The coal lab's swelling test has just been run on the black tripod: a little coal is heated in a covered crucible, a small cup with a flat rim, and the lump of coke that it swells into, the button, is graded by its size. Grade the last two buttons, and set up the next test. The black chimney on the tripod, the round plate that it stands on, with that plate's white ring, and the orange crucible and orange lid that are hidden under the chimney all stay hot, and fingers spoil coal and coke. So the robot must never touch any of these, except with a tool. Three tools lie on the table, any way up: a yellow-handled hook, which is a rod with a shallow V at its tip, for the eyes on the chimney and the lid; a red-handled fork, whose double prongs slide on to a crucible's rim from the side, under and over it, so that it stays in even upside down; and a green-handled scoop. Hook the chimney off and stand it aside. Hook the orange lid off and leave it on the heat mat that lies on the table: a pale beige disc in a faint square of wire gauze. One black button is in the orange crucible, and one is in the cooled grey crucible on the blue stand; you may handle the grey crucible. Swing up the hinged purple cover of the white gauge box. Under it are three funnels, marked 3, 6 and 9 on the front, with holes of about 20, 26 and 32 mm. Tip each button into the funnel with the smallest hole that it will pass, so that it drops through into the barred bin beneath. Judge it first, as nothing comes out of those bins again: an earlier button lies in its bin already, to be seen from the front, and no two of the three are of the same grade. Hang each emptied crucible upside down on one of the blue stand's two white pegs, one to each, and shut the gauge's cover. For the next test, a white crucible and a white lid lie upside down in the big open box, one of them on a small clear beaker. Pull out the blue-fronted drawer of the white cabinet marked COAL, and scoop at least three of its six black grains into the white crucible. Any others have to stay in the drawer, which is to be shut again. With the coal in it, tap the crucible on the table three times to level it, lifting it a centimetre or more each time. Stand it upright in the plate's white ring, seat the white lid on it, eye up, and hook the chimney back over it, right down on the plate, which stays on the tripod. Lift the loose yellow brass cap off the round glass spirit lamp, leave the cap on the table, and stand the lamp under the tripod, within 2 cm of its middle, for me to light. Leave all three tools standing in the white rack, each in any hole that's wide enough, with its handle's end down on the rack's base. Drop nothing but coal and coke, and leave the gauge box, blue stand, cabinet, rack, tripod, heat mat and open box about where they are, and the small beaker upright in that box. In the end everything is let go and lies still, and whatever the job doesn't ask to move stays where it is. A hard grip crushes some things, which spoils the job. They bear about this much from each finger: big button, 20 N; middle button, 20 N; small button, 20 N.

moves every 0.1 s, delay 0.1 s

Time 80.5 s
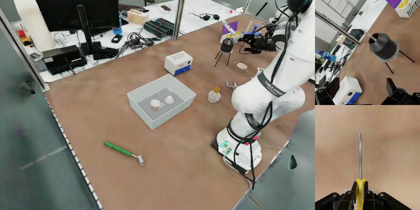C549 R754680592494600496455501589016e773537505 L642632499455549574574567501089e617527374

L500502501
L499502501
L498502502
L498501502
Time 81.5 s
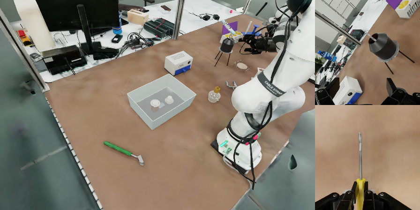C549 R752678591495600497454501589016e775537504 L642632499454549574574568501089e618527374

R433468479497495505490e528486501
R425462472496495506490e533483507
R422457466495494507490e538480513 L502500501
R422454460494494506490e540479520
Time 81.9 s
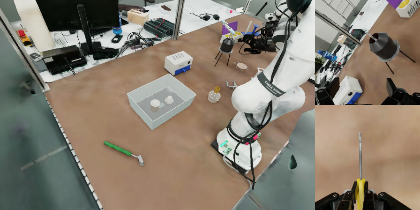C549 R736669585494600496450500586016e781534501 L641633499454549574574568501089e617527374

R425452456493495505490e539480527
R429451453493496504490e536481533
R434452453494497502490e532483539
R440455454495498500490e526485544
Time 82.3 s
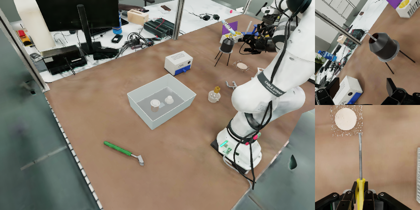C549 R713653571493600494445501583016e793529503 L641633499454549574574568501089e617527374

R445459457497499499490e518488548
R450465461499500498490e510491550
R454471467500502496490e502495551
R457478472502504495490e492498550
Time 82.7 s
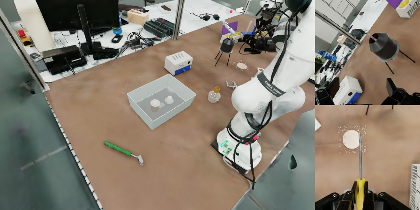C549 R702641561497600498445500583016e799526510 L641633499454549574574568501089e617527374

R459484478504505495490e484501548
R460489483506506496490e478504544
R461494487508506496490e473506539
R463498490510506497490e469509533
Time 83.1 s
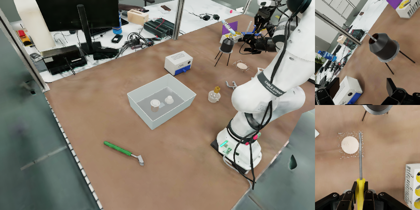C549 R692635555504599509450494587016e797526521 L641633500454549574574568501089e617527374

R464500492510506497490e467510527
R465503494511506498490e466511520
R467504496511506499490e466512514
R469505497510505500490e468511510
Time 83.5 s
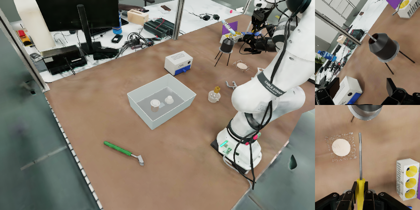C549 R685633554507597522455483588016e791528526 L642633500454549574574568501089e617527375

R473505497508504500490e472511507
R477505498506503500490e476509505
R482505498504502500490e481508505
R486505498e485506505
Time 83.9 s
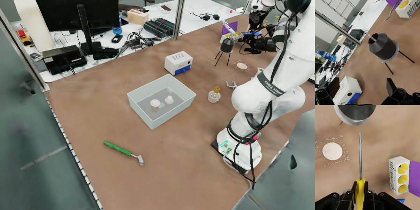C549 R679633553508594532460473588016e786530527 L642633500454549574574567501089e617527375

R490505498
R492505498
R492506498
R492506498
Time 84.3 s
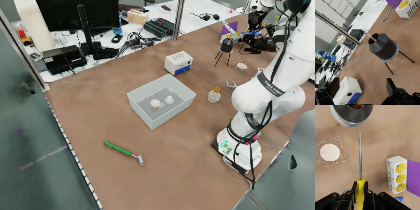C549 R678633553508594534461471587016e784530527 L642633500454549574574567501089e617527375

R493506498
R493506497
R493506497
R493506497
R493506497
R493506497
R494505498
R496503498
R498501498
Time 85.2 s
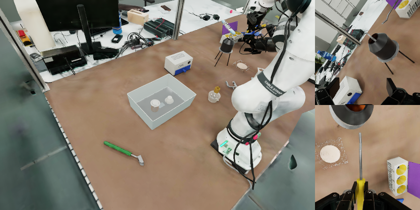C549 R677634553508594533461472588016e783531528 L642633500454549574574567501089e617527375

hold
R500499498
hold
hold
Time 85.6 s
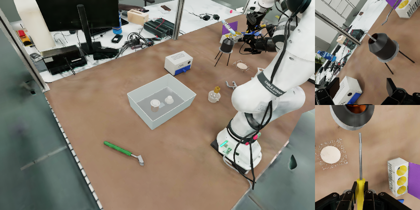C549 R676635553508594533461472588016e782531528 L642633500454549574574568501089e617527375

hold
R501500502
R501500502
hold
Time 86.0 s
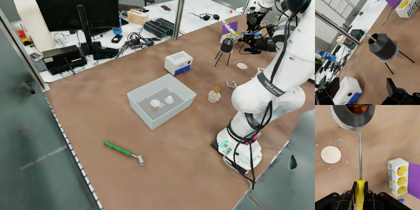C549 R676635553508594533461473588016e782531528 L642633500454549574574568501089e617527375

hold
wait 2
R495500497
R490499494
R490499494
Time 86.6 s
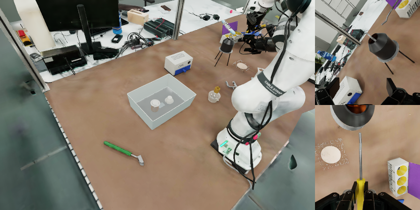C549 R676634552508594533460473588016e782531528 L642633500454549574574568501089e617527375

R487500494
R486501494
R486501494
R488501495
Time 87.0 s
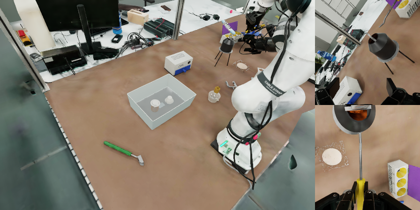C549 R673634551508594532460473587016e780532529 L642633500454549574574568501089e617527375

R489501494
R489501494
R489500493
R488500493
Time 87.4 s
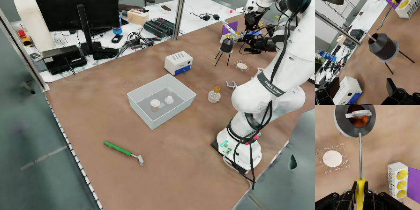C549 R671634550508594532459474587016e778533529 L642633500454549574574568501089e617527375

R490500494
R492501495
R494501496
R496501497
